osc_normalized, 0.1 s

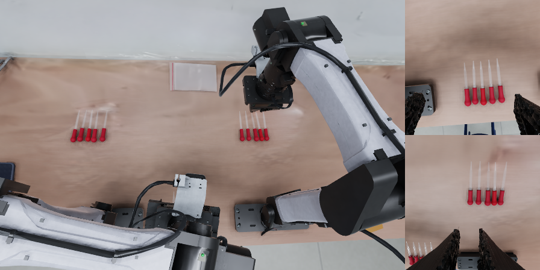R 255 -163 162, -1 0 -100, 1 -100 0, 23. L 24 22 142, 44 0 -90, -13 -99 -7, 93. Camera -5 29 717, 32 -9 -94, -4 -100 9

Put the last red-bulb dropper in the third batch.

[0.000, 0.000, 0.000, 0.000, 0.000, 0.000, 0.52, 0.002, -0.002, -0.002, -0.002, 0.006, 0.002, -1.00]
